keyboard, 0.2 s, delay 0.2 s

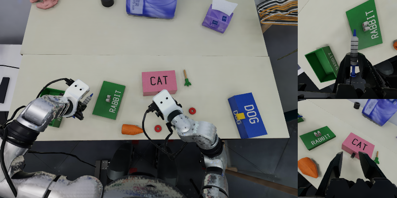R 57 560 161, -35 62 70, 81 -16 56, 38. L -227 590 140, 12 95 27, 84 5 -54, 16. Camera 691, 3 96 27, 100 -3 0

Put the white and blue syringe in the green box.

R> a2 r9 s1 k1 q3 l2 z6 L> a25 r5 w1 i1 q3 j2 x16
